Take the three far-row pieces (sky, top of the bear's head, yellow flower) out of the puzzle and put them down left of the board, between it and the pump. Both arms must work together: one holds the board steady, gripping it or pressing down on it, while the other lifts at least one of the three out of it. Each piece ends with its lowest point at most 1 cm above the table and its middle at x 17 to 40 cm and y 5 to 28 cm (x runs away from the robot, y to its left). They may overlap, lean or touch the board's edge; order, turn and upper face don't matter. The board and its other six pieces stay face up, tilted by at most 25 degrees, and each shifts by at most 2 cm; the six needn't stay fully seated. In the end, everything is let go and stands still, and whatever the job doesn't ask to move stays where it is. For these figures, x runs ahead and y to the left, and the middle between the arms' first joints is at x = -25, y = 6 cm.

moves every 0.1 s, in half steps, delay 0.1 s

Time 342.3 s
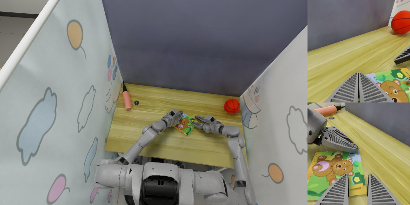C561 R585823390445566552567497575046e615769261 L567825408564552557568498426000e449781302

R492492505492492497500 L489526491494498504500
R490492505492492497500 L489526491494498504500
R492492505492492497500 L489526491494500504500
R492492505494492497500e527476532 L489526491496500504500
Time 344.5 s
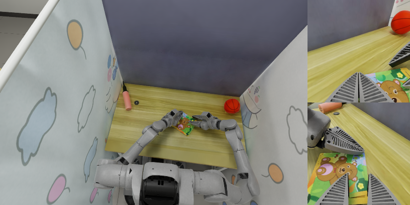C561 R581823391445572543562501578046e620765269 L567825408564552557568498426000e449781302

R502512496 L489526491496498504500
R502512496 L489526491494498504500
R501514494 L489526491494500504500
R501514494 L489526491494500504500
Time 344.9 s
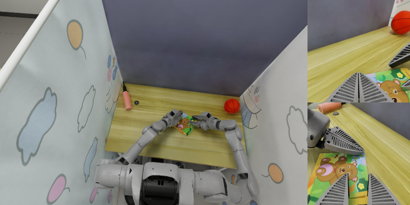C561 R581823391445571544563501578046e619765268 L567825408564551557568498427000e449781302

R501514494 L489526491496500504500
R501510494 L489526491496500504500
R502510496 L489526491494498504500
R502510496 L489526491494498504500
R502508496 L489526491496500504500
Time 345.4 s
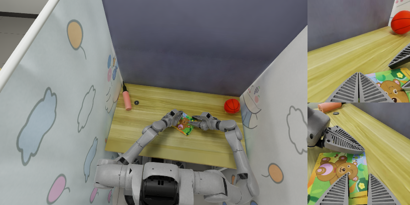C561 R581824391445571543563501578046e619766268 L567825408564552557568498426000e449781302

R502504498 L489526491496500504500
R502504498 L489526491494500504500
R502504498 L489526491494498504500
R500504498 L489526491494498504500
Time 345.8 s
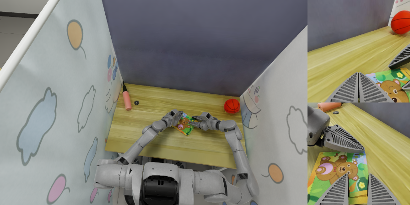C561 R581824391445572543563501578046e619766268 L567825408564551557568498426000e449781302

L489526491496498504500
L489526491496500504500
L489526491496500504500
L489526491494500504500
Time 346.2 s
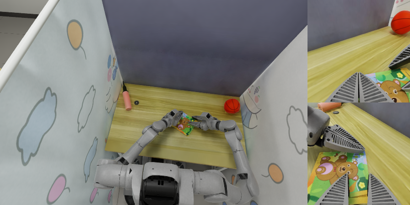C561 R581825391445572543563501578046e619766268 L567825408564551557568498427000e449781302

L489526491494500504500
L489526491494500504500
L489526491496498504500
L489526491496498504500
R500502498500500500495 L489526491494500504500
R500500498500500500495 L489526491495500506500
R502500498500500500495 L489526491494500504500
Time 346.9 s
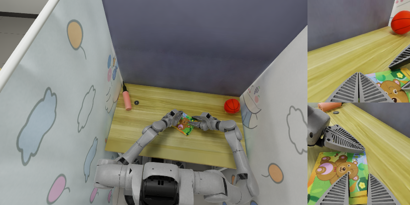C561 R580825391445572543563501578043e619766268 L567825408564552557568498426000e449781302

R502500498500500500495 L489526491496498504500
R502500500498500500495 L489526491496498504500
R504500500498500500495 L489526491496498504500
R504500502500502500495 L489526491494500504500
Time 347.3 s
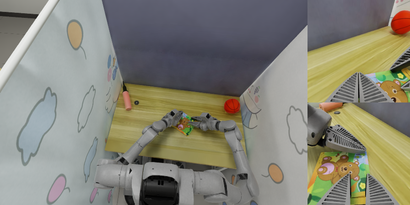C561 R580825390445572543562501578035e619766268 L567825408564551557568498427000e449781302

R504500502500502500495 L489526491494500504500
R504500500500502500495 L489526491496500504500
R504500500500500500495 L489526491496500504500
R504496500500500500509 L489526491496500504500
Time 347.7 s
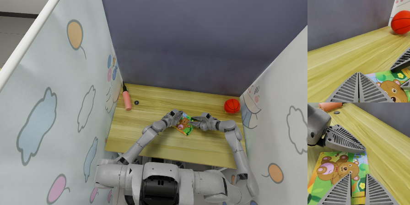C561 R580825390445571543562501578033e619766268 L567825408564551557568498426000e449781302

R504492500 L489526491494498504500
R502486500 L489526491494498504500
R502480502 L489526491494498504500
R500472502 L487526491496500504500
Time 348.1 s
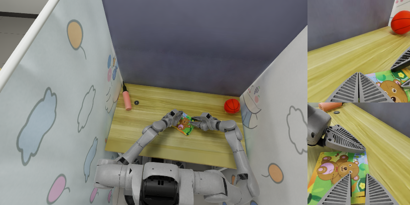C561 R581824390445572543563501578033e619765268 L567825408564552557568498427000e449781302

R498468502 L487526491496500504500
R498476502 L487526491496500504500
R498486502 L487526493494498504500
R498490502 L487526493494498504500
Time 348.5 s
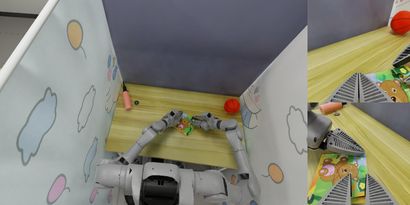C561 R581821390446572543563501578033e620765268 L567825408564551557567498426000e449781302

R496490502 L489526491494498504500
R496490502 L489526491497498506500
R498490502 L487526493496498504500
R500492502 L487526493494500504500
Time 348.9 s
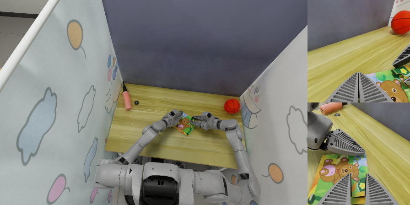C561 R581820390445572543563501578033e620764268 L567825408564552557568498427000e449781302

R498496502 L487526491494500504500
L487526491496500504500
L487526491496498504500
L487526493496498504500
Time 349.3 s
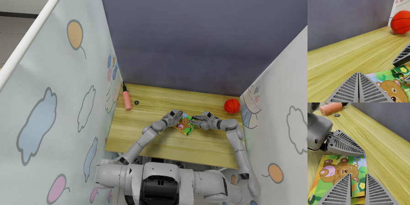C561 R581820390445572543563501578033e620764268 L567825408564551557568498426000e449781302

L489526493494498504500
L489526493494498504500
L487526493494500504500
L487526491496500504500
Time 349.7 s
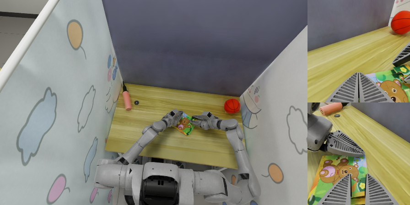C561 R581820390445572543563501578033e620764268 L567825408564552557568498427000e449781301

L487526491496500504500
L487526493497498506500
L489526493495498506500
L489526493494498504500
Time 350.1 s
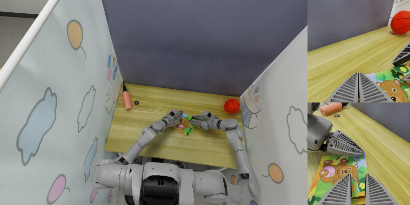C561 R581820390445572543563501578033e620764268 L567825408564551557568498426000e449781302

L487526491496500504500
L487526491496500504500
L487526493496498504500
L487526493494498504500
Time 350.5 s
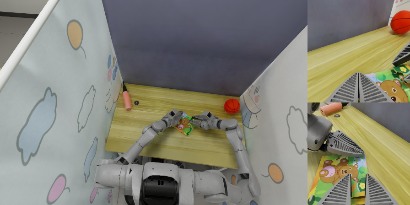C561 R581820390445572543563501578033e620764268 L567825408564552557568498426000e449781302

L487526493494498504500
L489526491496498504500
L489526491496500504500
L487526493496500504500
L487526493494500504500
L489526493494498504500
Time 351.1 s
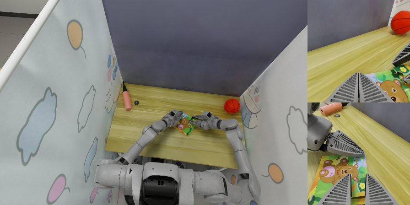C561 R581820390445572543563501578033e620764268 L567825408564551557568498426000e449781302

L489526493494498504500
L487526493496498504500
L487526491497500506500
L487526491497500506500
L498506502496498504500
L507486509494498504500
